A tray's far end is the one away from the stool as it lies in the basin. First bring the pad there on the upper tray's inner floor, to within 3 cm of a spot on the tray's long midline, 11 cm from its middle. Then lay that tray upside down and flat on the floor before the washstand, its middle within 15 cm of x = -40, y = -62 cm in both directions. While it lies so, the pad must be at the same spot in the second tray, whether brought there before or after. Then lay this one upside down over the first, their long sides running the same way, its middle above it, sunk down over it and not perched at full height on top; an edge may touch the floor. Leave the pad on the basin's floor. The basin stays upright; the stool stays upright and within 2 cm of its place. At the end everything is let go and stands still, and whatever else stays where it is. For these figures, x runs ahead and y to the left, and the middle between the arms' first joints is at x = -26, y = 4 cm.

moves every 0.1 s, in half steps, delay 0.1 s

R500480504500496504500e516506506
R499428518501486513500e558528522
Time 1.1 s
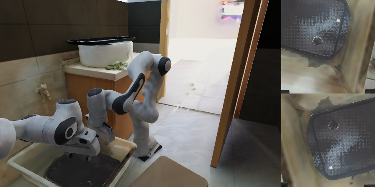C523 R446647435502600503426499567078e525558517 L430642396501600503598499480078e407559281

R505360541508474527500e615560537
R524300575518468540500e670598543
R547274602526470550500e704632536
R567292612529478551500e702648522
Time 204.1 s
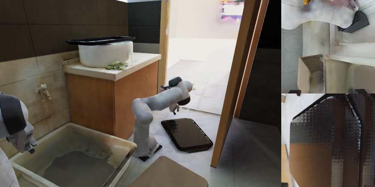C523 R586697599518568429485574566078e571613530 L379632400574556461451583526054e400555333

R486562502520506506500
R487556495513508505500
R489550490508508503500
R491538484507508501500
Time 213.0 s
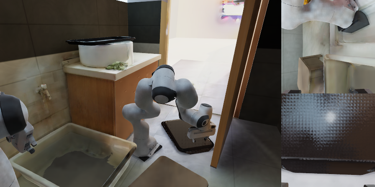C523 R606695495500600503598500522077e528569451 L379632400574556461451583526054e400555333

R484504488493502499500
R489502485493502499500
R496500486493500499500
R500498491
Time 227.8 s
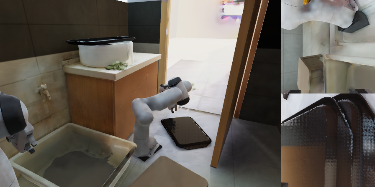C523 R583696607514574434485567572077e569613533 L379632400574556461451583526054e400555333

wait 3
R501520497
R504536494
R508544492
R506548495
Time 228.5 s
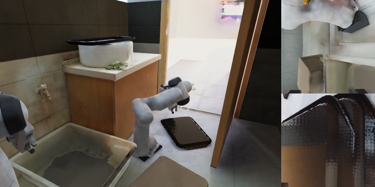C523 R584699605514573433485568571077e570613533 L379632400574556461451583526054e400555333

R506546499
R506542504e513540494
R505540506e513544494
R503540507
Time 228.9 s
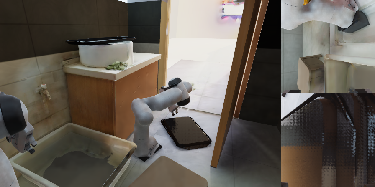C523 R585702603515573433485569571077e570614532 L379632400574556461451583526054e400555333

R503538507
R503536507
R504534509
R504528509
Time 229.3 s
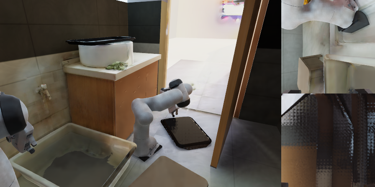C523 R585706603514572433485569571077e571617532 L379632400574556461451583526054e400555333

R503524512505500502500
R504520514507500501500
R504520514507500501500
R504518514
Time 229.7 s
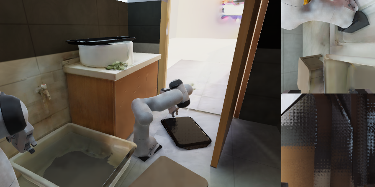C523 R585706603514573433485569571077e571617532 L379632400574556461451583526054e400555333

R503518512
R502516510
R501514506
R500508504
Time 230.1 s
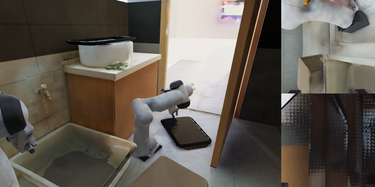C523 R585708604514574435484567573077e572619531 L379632400574556461451583526054e400555333

R502502504
R502498504
R502498505
R502498504
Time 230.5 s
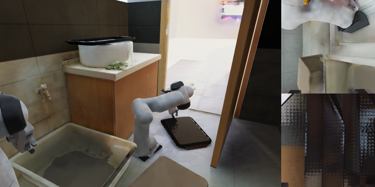C523 R585709604513575435485566573077e572620530 L379632400574556461451583526054e400555333

R502498504
hold
R502500495
R504502485
R505502476
R507502466
R508502459
R506502454
R503500453
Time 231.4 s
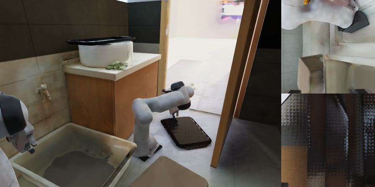C523 R587709601512575435486566573077e573620529 L379632400574556461451583526054e400555333

R502498451
R503500448
R503500444
R504500441497496497500
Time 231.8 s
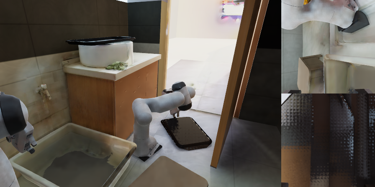C523 R587708599511575435485566574077e574620526 L379632400574556461451583526054e400555333

R503502442496496495500
R503502444496496495500
R502504446496496495500
R502504446497496497500
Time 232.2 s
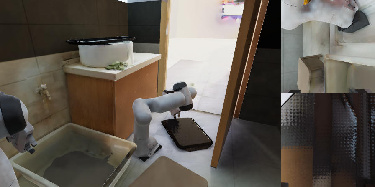C523 R588708596511575435485566574077e575619523 L379632400574556461451583526054e400555333

R502506445497496497500
R501506449498496496500
R499506454498496496500
R497508460496496495500
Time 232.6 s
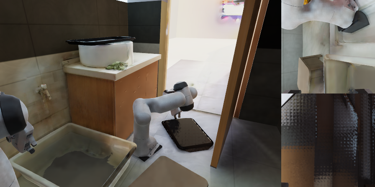C523 R589708594511576436485565574077e576618521 L379632400574556461451583526054e400555333

R496508462496496495500
R497508464496496495500
R498508466497496497500
R496508471
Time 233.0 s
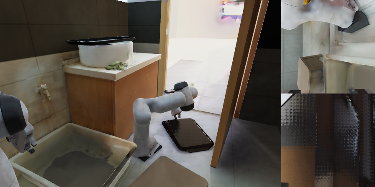C523 R589708592512575435486566574077e576617520 L379632400574556461451583526054e400555333

R495508478
R493510484
R492510486
R492510488
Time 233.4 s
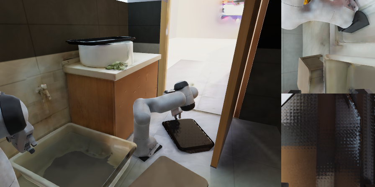C523 R589707590513575435486566574077e577616518 L379632400574556461451583526054e400555333

R493510490
R493510490
R494510492
R492510492
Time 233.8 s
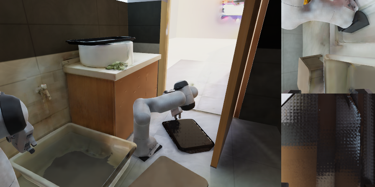C523 R589707590514575435486567573077e577615518 L379632400574556461451583526054e400555333

R493510494
R493512494
R493512494
R493512494
R493512494
R493512494
R493512494
R493512494
R493492503
R490474513
R490440511511500504500
R491404509523500507500
R496370491535500511500
R500348471544500511500
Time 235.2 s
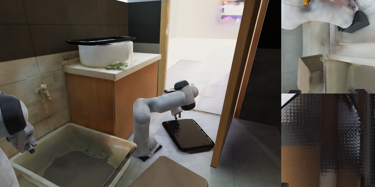C523 R589702590513579440485561578077e577612512 L379632400574556461451583526054e400555333

R500378470533500510500
R496418476518498507500
R488456492507496506500
R481476511502496505500
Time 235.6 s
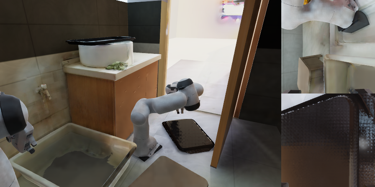C523 R591689584512587452485550586077e577605498 L379632400574556461451583526054e400555333

R481478522501496506500
R487476521502498505500
R495474518
R501476513
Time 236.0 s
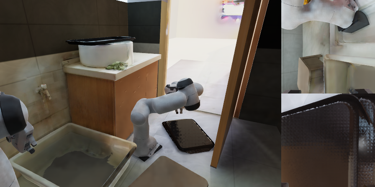C523 R588688586511587453482549586077e577604498 L379632400574556461451583526054e400555333

R508482508
R511490504
R507498501
R503504501
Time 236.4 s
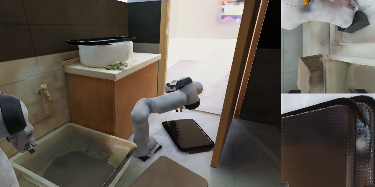C523 R589686587510588453482548586077e576603498 L379632400574556461451583526054e400555333

R500506500
R497506499
R497506499
R499506498
R500504500
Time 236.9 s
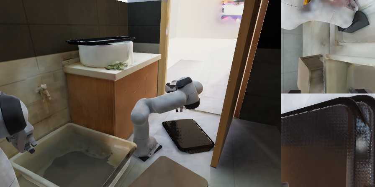C523 R589686587510588453482548586077e576603498 L379632400574556461451583526054e400555333

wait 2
R501502497e501502497
R503504488502500505500e499498483
R509506470508500512500e496490462
R515510450514500518500e492478433
R521512425521500523500e483466403
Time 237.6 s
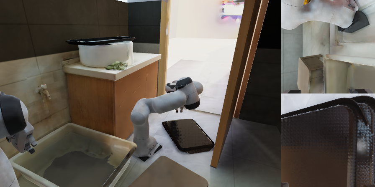C523 R590687585506589454480546586077e576602495 L379632400574556461451583526054e400555333

R523514398527500527500e469450376
R515516375532500527500e453436359
R505518360536502526500e433424350
R494518349539504524500e414416350
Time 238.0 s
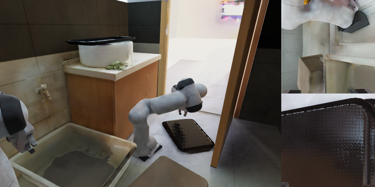C523 R595690572489594469476528593077e572598479 L379632400574556461451583526054e400555333

R483520343544506520500e395412356
R474520339547512516500e377408366
R467522337546516510500e363408379
R460522336546522506500e352408399
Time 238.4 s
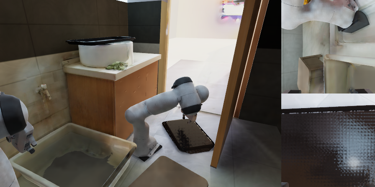C523 R597693551476597495481500598077e559590459 L379632400574556461451583526054e400555333

R454522339545528498500e346412420
R449520341542534492500e342414441
R444520345537538486500e345418462
R440520351531540482500e352422483
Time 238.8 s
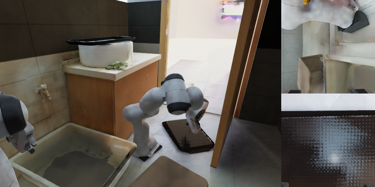C523 R596695527480595524498475597077e539581445 L379632400574556461451583526054e400555333

R435520358523542479500e365428501
R433518370516540477500e380434516
R430516382510538478500e396440527
R431514399504536481500e414448532
